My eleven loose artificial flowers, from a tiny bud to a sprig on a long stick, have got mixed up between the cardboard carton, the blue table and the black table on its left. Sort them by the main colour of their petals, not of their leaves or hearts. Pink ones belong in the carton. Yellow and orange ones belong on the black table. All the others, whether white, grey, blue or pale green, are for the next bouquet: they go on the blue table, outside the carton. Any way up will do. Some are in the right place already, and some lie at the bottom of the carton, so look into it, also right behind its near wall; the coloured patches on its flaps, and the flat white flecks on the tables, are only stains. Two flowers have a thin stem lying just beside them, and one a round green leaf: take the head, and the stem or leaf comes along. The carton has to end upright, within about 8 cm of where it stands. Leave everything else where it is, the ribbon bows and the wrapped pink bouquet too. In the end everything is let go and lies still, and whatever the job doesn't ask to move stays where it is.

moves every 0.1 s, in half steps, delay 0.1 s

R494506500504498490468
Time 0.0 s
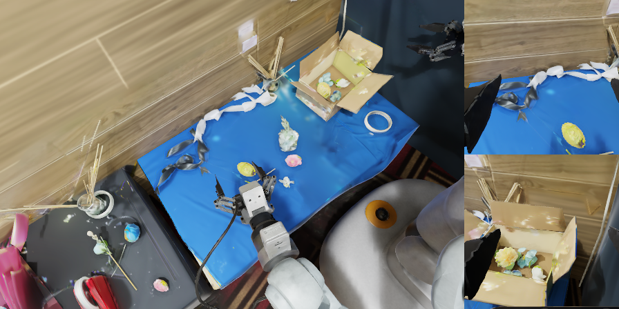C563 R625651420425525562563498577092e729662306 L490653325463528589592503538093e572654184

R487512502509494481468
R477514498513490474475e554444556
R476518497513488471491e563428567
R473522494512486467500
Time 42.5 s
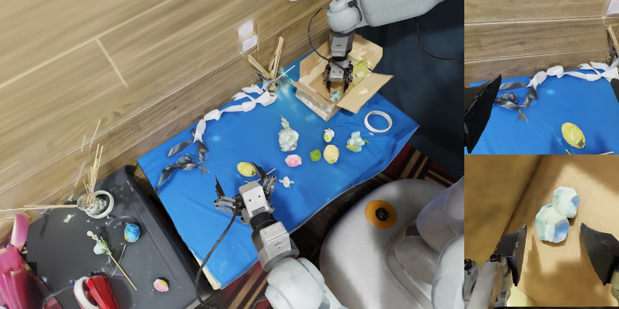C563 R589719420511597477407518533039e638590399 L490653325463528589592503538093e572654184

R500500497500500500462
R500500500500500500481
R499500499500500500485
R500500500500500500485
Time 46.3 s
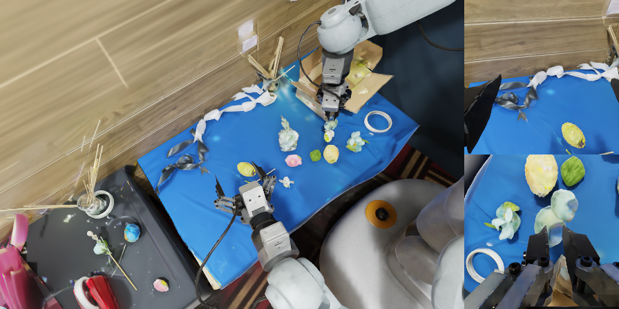C563 R567691368511597478407518533013e631567388 L490653325463528589592503538093e572654184

R485532434
R482534437
R484532435
R487534438e476548505
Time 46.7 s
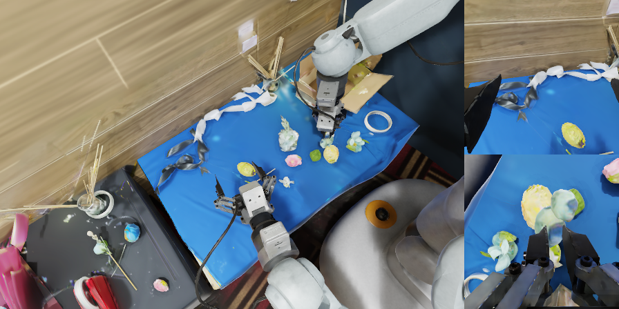C563 R563697356511597477407518532013e626574389 L490653325463528589592503538093e572654184

R485536440e476556505
R487534435
R485538442
R487542447
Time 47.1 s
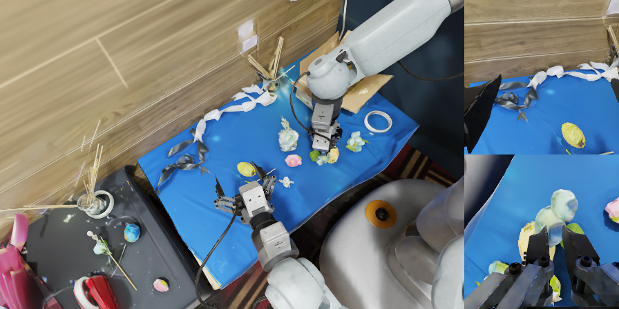C563 R560704345511597477407518532013e621582389 L490653325463528589592503538093e572654184

R489542454
R492526471e484538499
R492524482e492538503
R494528486
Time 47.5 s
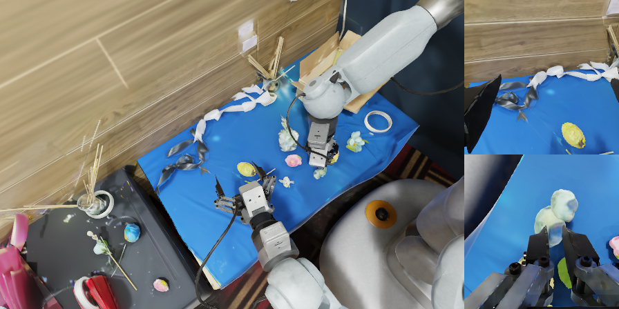C563 R558711338511597477407518532013e616589387 L490653325463528589592503538093e572654184

R495528487
R497524492
R498520496
R499518499
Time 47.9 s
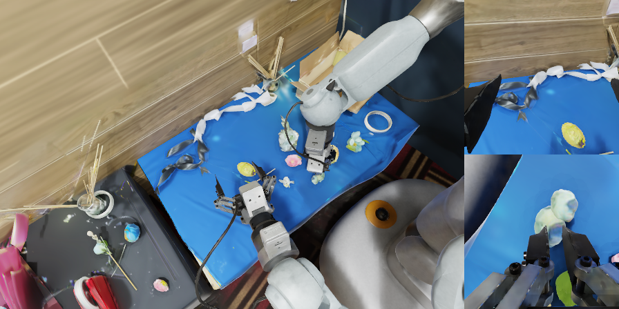C563 R558715336511597477407518532013e615593387 L490653325463528589592503538093e572654184

R500516500
R501516501e502526504
R501518501e503528506
R500512497
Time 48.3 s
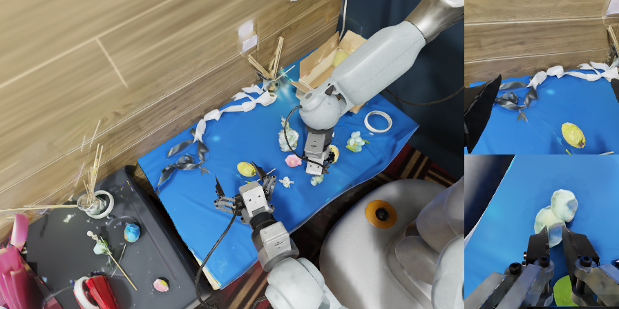C563 R558718336511597477407518532013e615596387 L490653325463528589592503538093e572654184

R499504501499502499529
R499502501500500500529
R499502501500500500524
R500502500500500500509
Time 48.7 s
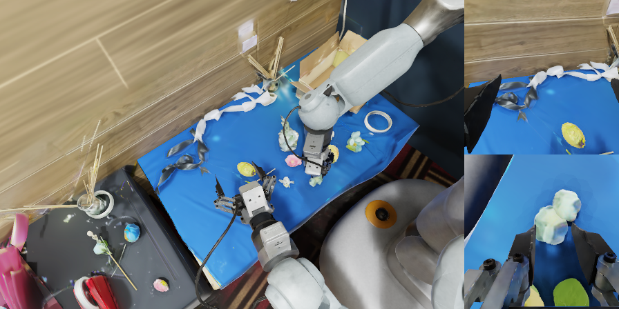C563 R557719336511597477407519532038e615598387 L490653325463528589592503538093e572654184

hold
hold
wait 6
R495472509501496501507
R486444517502492504507
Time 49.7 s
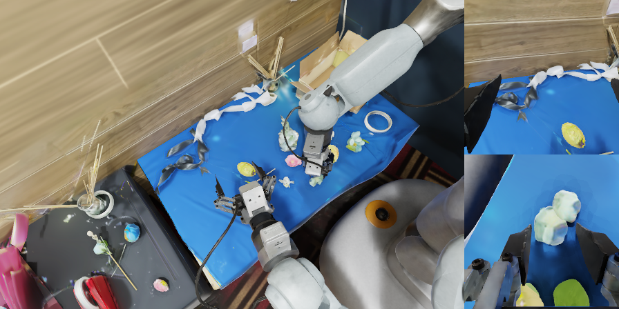C563 R558718336512597477407519531042e615596387 L490653325463528589592503538093e572654184

R478442523500480511524
R478456523499472516521
R484472520500468514515e520492514
R484476520502468516505e522502515
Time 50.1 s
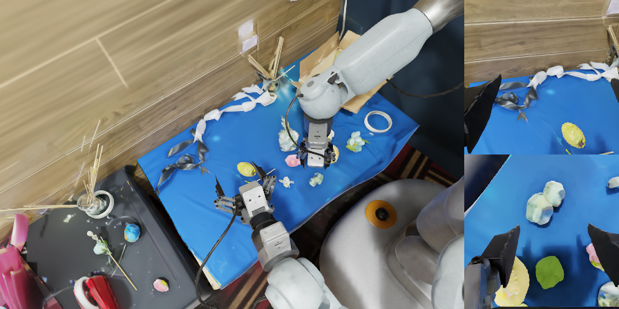C563 R553709341507598480401510514065e617590388 L490653325463528589592503538093e572654184

R485484510499470516500
R488486510500468514500
R485488513503468514500
R485492516505468515500e517512514
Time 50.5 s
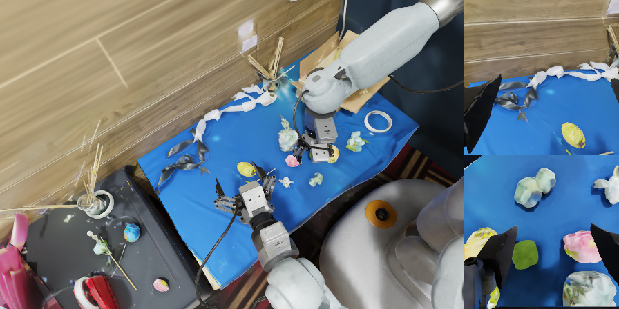C563 R550706344501598482400499491066e620590390 L490653325463528589592503538093e572654184

R488494516505468513500e520520516
R489494509502470513500
R485494510503468514500
R486496515505468513500
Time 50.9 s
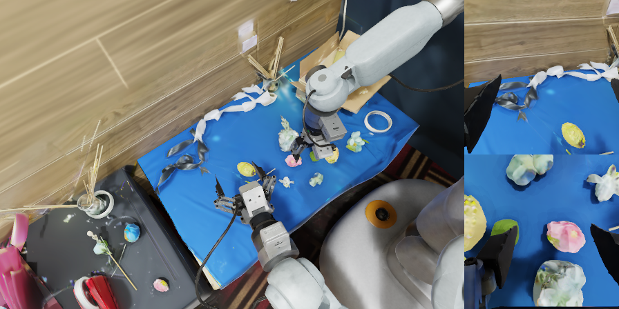C563 R547705347494599485406490467066e623592392 L490653325463528589592503538093e572654184

R488498516506468511500e512512508
R486500515507468512500e514520511
R486504509506470511500
R486506506505470510500
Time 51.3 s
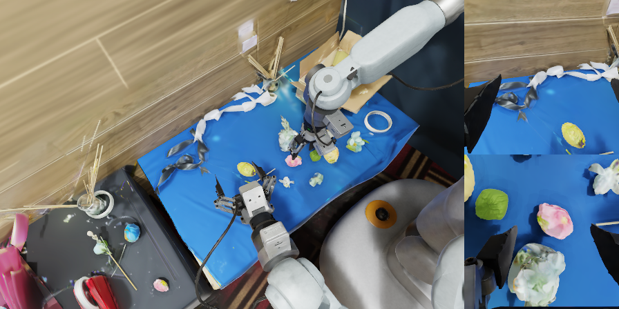C563 R544706350489599488417484446066e624593393 L490653325463528589592503538093e572654184

R493506507503482506500
R497508503503492503500e509526508
R496510502503494503500e509534508
R498514496499494501500
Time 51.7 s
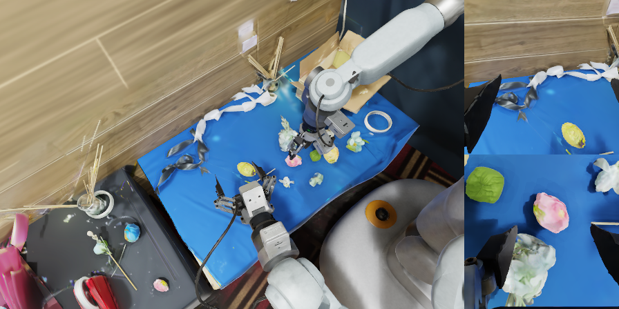C563 R542708351487599490424483438066e625595393 L490653325463528589592503538093e572654184

R497512500499494501500
R494512503500496503500
R497512503501496501500
R501508501e504524504
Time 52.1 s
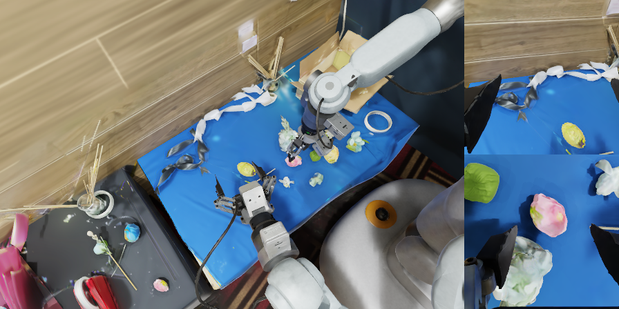C563 R542710351486598489426482435066e625599394 L490653325463528589592503538093e572654184

Re507522504
hold
hold
hold
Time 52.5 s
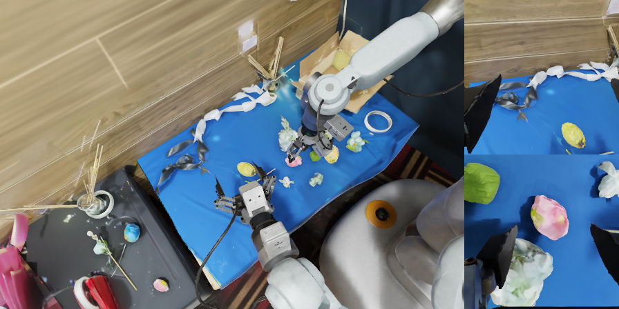C563 R542711351486598489426482435066e625601394 L490653325463528589592503538093e572654184

hold
R497514500500498500493
R494532500501494501493
R496540499500494500494
R500536494e497538497
R496530499e499538499
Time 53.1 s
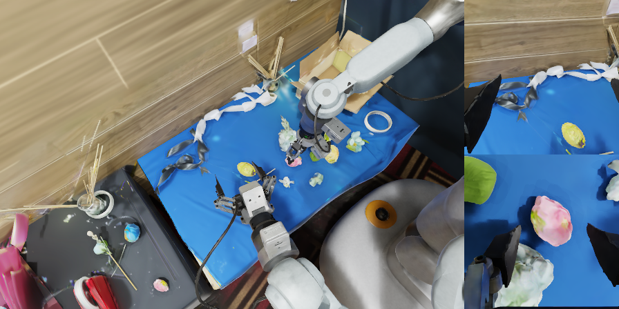C563 R541717352486598490429483432059e625605394 L490653325463528589592503538093e572654184

R497526494
R497514497500500500460
R498506496500500500460
R500504497500500500460
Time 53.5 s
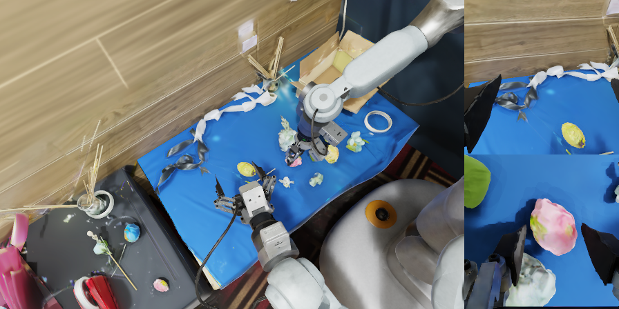C563 R540720351486598489429482432031e624608393 L490653325463528589592503538093e572654184

R501502499500500500470
R501502499500500500472
R500502497500500500472
R500502497500500500472
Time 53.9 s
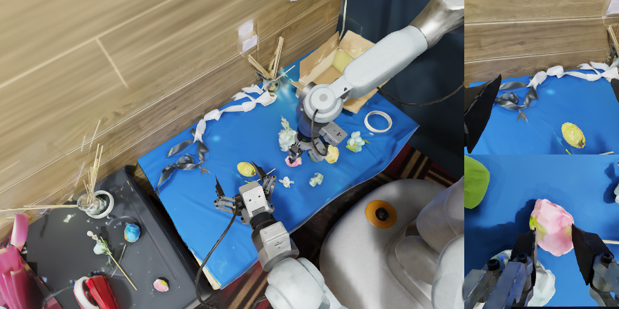C563 R540720351486598489428482432029e625607394 L490653325463528589592503538093e572654184

R501470499
R501438499
R496418502
R494422503
R497454500e511490505
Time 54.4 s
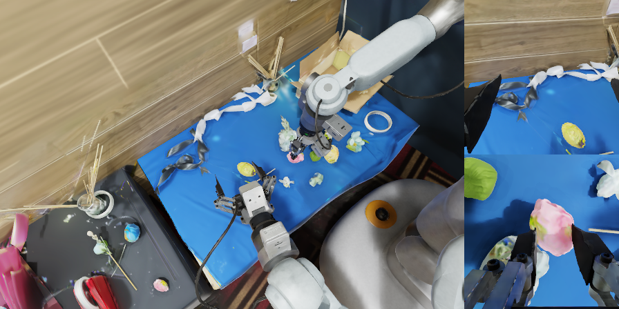C563 R541707351487598489428483432029e626603394 L490653325463528589592503538093e572654184

R497482500e507504504
hold
hold
hold
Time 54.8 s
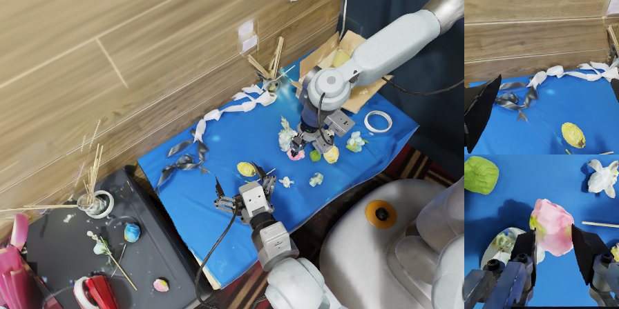C563 R541705351486598489429482432029e628601395 L490653325463528589592503538093e572654184

hold
R508472515500504500490
R516446529500510500490
R523428554501518501490
R533428564501520501490
R541432574501524499490
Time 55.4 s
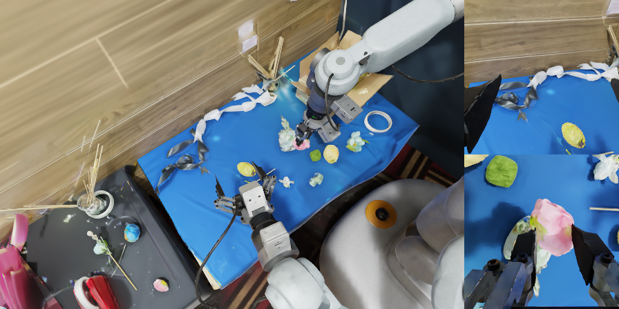C563 R546694360486599491422483440029e636596398 L490653325463528589592503538093e572654184

R541436574501524499490
R539438578501526501490
R541440579501526501490e568444506
R538448571501522501490e557442501
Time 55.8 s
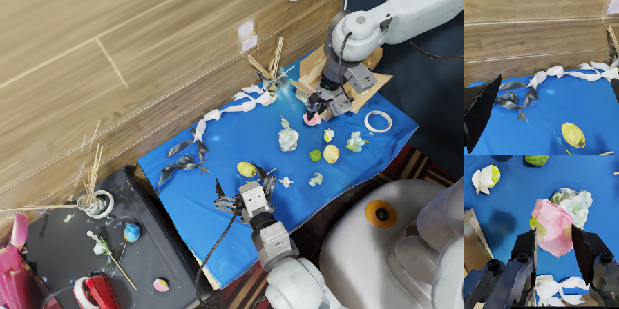C563 R554682375485599493412483456029e649589401 L490653325463528589592503538093e572654184

R533456564503520500490
R531466554500518500490
R532490557500518500490
R533510564501522501490e537482499
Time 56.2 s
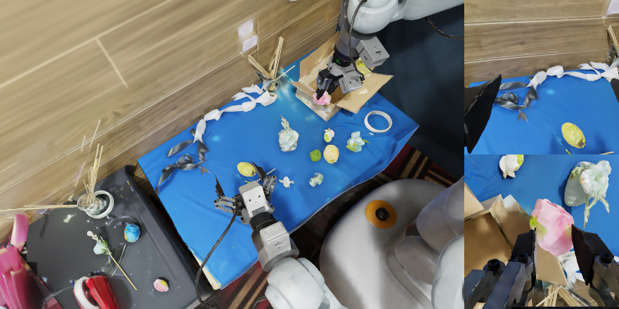C563 R560675386484599496407483467029e658582401 L490653325463528589592503538093e572654184

R534520560500520500490e532482498
R534524560501518499490
R532530560500520500490
R532534557500520500490
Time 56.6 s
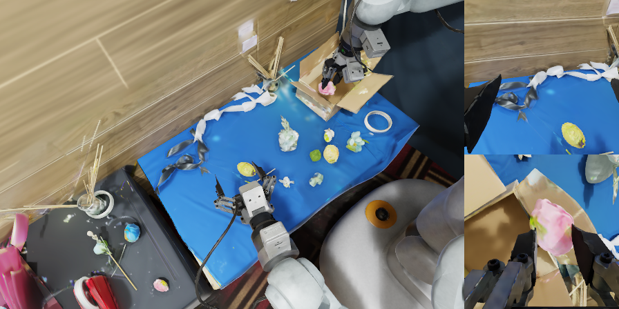C563 R567680398483599498404483480029e664582402 L490653325463528589592503538093e572654184

R531538554500518500490
R530540553500518500490
R530542553500518500490
R526548549500516500490
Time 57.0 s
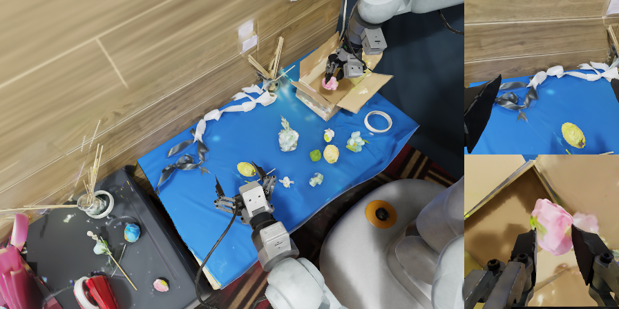C563 R573688408483599500402483492029e669586402 L490653325463528589592503538093e572654184

R521556545500516500490
R521558542500514500490
R514564532500510500490
R505568524500508500490e483522503
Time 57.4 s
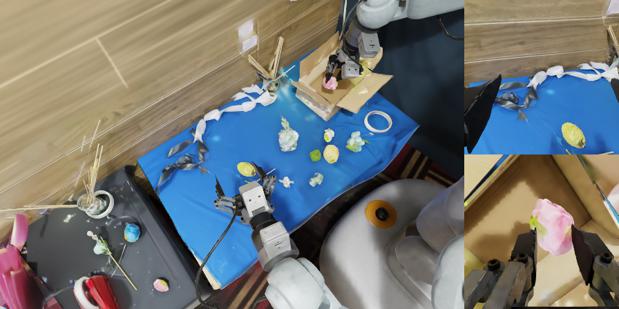C563 R576699416482598502402482500029e670590403 L490653325463528589592503538093e572654184

R502568516e477520504
R500540511
R500532508
R495532506
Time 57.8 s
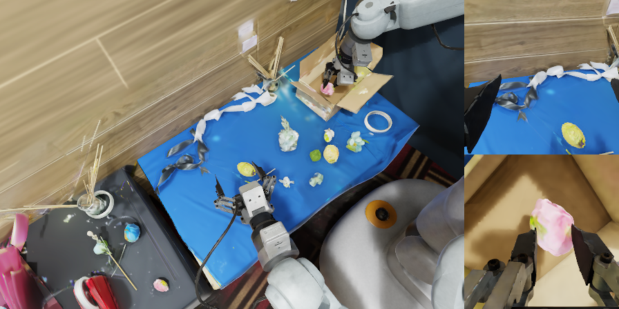C563 R576708418482598502402482502029e667594404 L490653325463528589592503538093e572654184

R496536502
R497530500
R497522503
R499516504
